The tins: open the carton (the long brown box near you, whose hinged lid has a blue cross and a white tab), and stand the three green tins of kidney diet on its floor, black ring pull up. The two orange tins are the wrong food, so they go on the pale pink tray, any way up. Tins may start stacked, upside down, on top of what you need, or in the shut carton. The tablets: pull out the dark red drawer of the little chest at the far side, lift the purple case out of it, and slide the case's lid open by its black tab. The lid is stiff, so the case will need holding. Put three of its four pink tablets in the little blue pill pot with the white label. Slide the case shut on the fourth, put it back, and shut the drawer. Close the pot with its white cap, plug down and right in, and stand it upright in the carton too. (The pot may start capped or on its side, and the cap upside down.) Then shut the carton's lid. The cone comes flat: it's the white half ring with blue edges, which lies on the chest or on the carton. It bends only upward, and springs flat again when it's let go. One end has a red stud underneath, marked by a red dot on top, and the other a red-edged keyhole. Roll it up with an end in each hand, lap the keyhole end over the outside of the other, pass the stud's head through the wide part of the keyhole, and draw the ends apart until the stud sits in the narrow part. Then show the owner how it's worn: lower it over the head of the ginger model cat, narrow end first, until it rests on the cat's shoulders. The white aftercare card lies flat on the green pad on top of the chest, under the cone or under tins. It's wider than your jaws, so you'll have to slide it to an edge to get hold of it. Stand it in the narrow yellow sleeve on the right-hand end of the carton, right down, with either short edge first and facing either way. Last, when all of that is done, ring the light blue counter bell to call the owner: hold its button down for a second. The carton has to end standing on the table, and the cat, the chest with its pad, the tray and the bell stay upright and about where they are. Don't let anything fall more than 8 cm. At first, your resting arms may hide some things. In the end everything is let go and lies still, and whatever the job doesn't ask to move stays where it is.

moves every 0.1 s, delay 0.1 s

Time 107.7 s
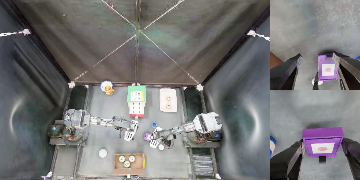C564 R539810296490599503460499408053 L508796300519598492537500593049

R503516499 L551513501500500499500
R503508496501498499490 L538513497500501500500
R503504497 L522505497
R503504497 L512497498
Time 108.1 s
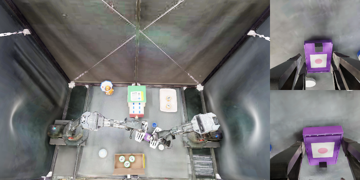C564 R538813296489599503461499408053 L524803300517598492538501593049

R504504497 L507491499
R503504497 L506491500
R502504497 L505491499
R504504497 L504491500
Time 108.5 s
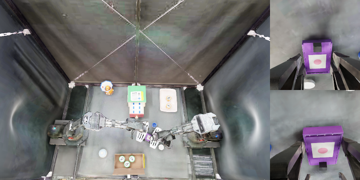C564 R538813296489599503462499408053 L525804300517598492538501593049

R503503497 L503492500
R503503498 L503493501
R502502498 L502494499
R502502498 L501495499
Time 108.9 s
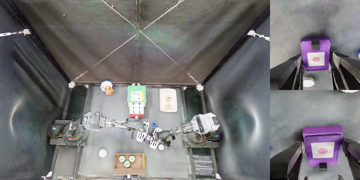C564 R538814296489599504462499407053 L525804300517598492538501593049

L501495501
L501496499
L500497500
L500500499
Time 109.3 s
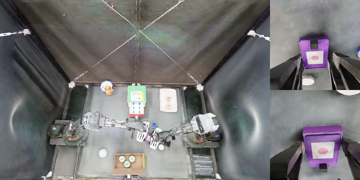C564 R539814295490599504463500407053 L526803300518598492538501593049

hold
hold
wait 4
L496510498500500502481
L494519497500500503481
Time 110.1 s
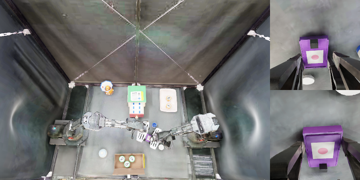C564 R539814295490599504463500407053 L526802300518598492538500593046

L494521496500499503488
L494521497501499503500
L499517499500498501500
L503514501500498499500
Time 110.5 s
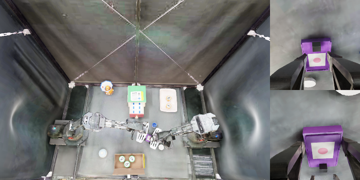C564 R539814295490599504463500407053 L526805299519598493538500593031

L501512502
L498512502
L496513502500499503500
L496512501500499503500
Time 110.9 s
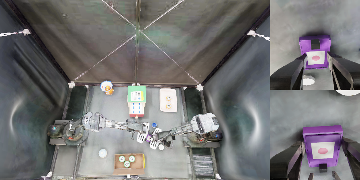C564 R539814295490599504463500407053 L527805299522597493537499593031

L496512502500499503500
L497508501
L497505501
L498503501
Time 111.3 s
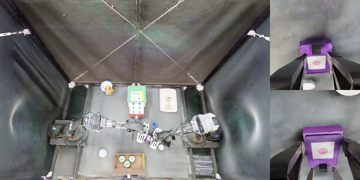C564 R539814295490599504463500407053 L527807299520598493537499593031

L499502500
hold
hold
hold
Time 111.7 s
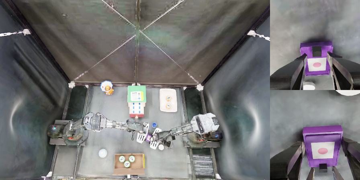C564 R539814295490599504463500407053 L526808299519598493537500593031

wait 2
L500499500500500500475
L500500500500500500475
L500500500500500500487
L500500500500500500493
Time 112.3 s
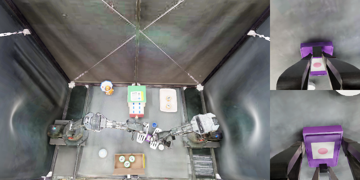C564 R539814295490599504463500407053 L526808299519598493537500593014

L500500499500500500493
L500500501500500500493
L493495506500500499490
L486490512500499498490
L480491514
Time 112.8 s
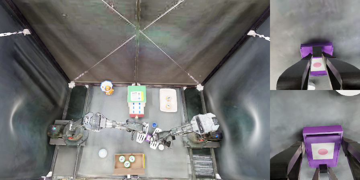C564 R539814295490599504463500407053 L525808300519598493537500593014

L478491514
L478491514
L478492513
L481492513
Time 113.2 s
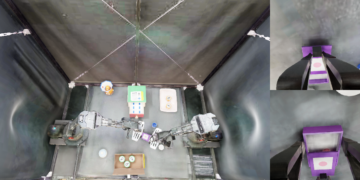C564 R539814295490599504463500407053 L517808303519598493536500593014

L484491512
L487491511
L489492509
L493492507
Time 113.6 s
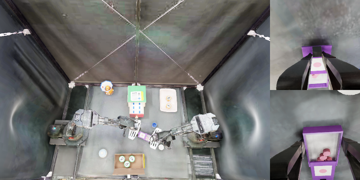C564 R538814295489599504463500407053 L511808305520598493536500593014

R502500500 L495492507
R502500499 L498498504500500501490
R503500499 L500501500
R503500499
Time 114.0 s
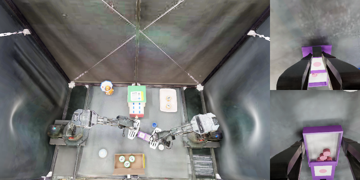C564 R538814296489599504463499407053 L511807305521598493536499593014

R503500499
R502500499
R502500499
R502500499
R502500499
R502500499
R502500499
R502500499
R502500499
R502500499
R502500499
R503500499
R502500499
hold
R502500499
R502500499 L498501500
R502500499
R502500499
R502500499
R502500499
R502500499
R502500499
R502500499
R502500499499501499514
R502500499499501499511 L498501500
R501500499500500499507
R496498500
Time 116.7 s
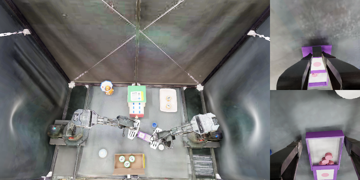C564 R540815295492600503462500408063 L510808305520598493536500593014

R496498500
R495497499
R487479503500500503500
R479461506500500504500
R469466511499500503500
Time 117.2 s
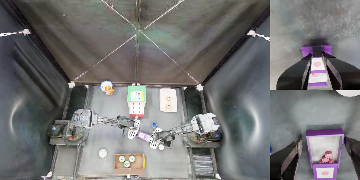C564 R539812296491600504462500407063 L510808305520598493536500593014

R464481515500500501500
R476502509500500500460
R489514501500499499460
R496512498500498500471
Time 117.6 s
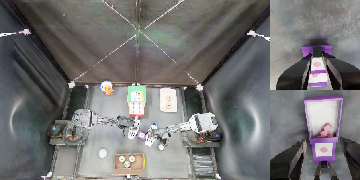C564 R530808299492600504463500407040 L510808305519598493536500593014

R497504498500499501490
R498500499
R499499499
R498499499
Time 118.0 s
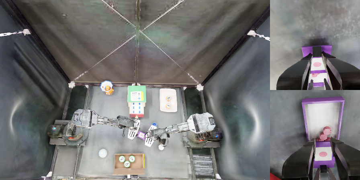C564 R530810299491600504463500407021 L510808305519598493536500593014

R498498499
R499499499
hold
hold
hold
hold
hold
R498499500
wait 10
R503492496
R506484492500499500500
R506493494
R503508498499501500500
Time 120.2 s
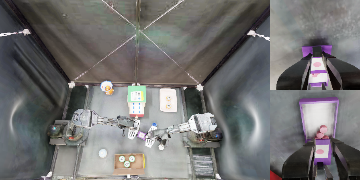C564 R530807297491600504465500406021 L510808305519598493536500593014

R503511502
R506511503
R507508504
R507507504
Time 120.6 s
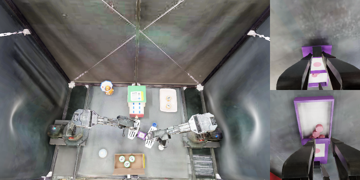C564 R529808296489599503465499406021 L510808305519598493536500593014

R508507504500501497500
R507506503
R506505502
R504503502
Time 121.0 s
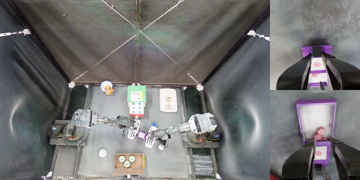C564 R530809297490599503465499406021 L510808305519598493536500593014

R502501500
hold
hold
hold
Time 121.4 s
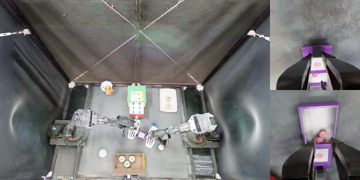C564 R531809297491600503464500407021 L510808305519598493536500593014

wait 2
R492487503500500502500
R484473506500500504500
R487488505500500502500
R494508502500500500500
R497512499
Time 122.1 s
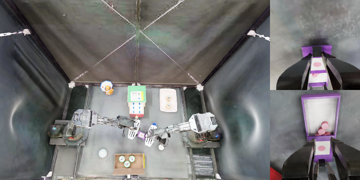C564 R529807299491600503464500407021 L510808305519598493536500593014

R497506498
R498500498
R498499498
R499499498
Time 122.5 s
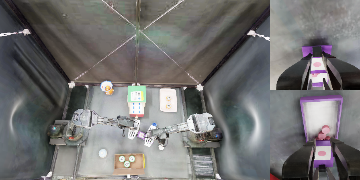C564 R529810299492600503464500407021 L510808305520598493536500593014

R498499498
R498499498
R498499499
R499499499
R498499499
R499499499
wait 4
R499503502
R498506504
R499511503
R500513502
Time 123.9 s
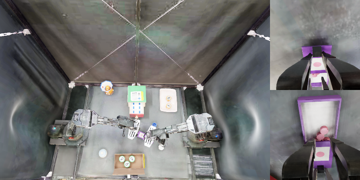C564 R528811298491600503465500407021 L510808305520598493536500593014

R500509502
R502506502
R503505502
R503505503
R503505503
R504506502
R503506502
R504506502
R500489502500501501500
R495472501500501503500
R495469499500500503500
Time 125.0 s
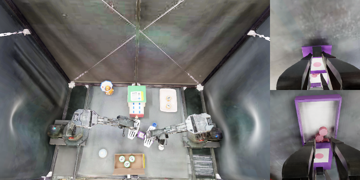C564 R528811298490599503465499406021 L510808305520598493536500593014

R496475496
R502498499500500500500
R505516501500501498500
R506517502
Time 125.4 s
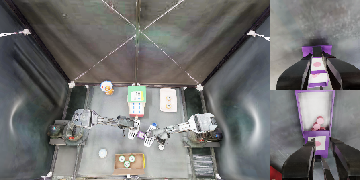C564 R527806298489599503465499406021 L510808305520598493536500593014

R507512503500501497500
R507506503
R506504503
R506504503
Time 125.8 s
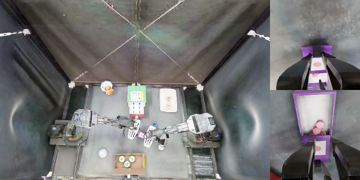C564 R527808297489599503465499406021 L510808305520598493536500593014

R506505503
R505504503
R503502502
hold
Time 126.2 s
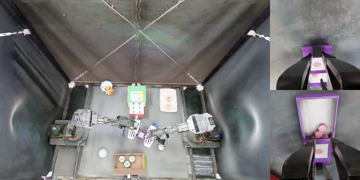C564 R528809298491600503465500406021 L510808305520598493536500593014

hold
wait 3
R499503501
R499506503
R499511501
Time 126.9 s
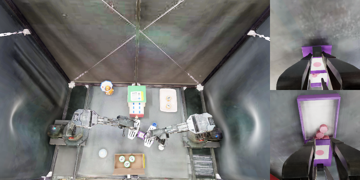C564 R528810298491600503464500407021 L510808305520598493536500593014

R500513500
R500509499
R500505499
R501505499
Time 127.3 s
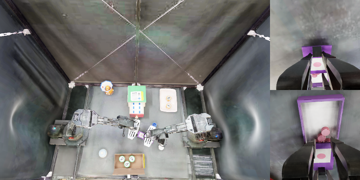C564 R528812299491600503464500407021 L510808305519598493536500593014

R501505499
R501505499
R502505499
R501506499
R501505499
R497488499500500501500
R493471499500500503500
R492469499500500503500
R490473498500500504500
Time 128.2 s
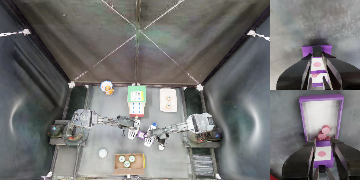C564 R528809299491600503464500407021 L510808305520598493536500593014

R496496499500500501500
R499511499500500500500
R499512499
R501507499
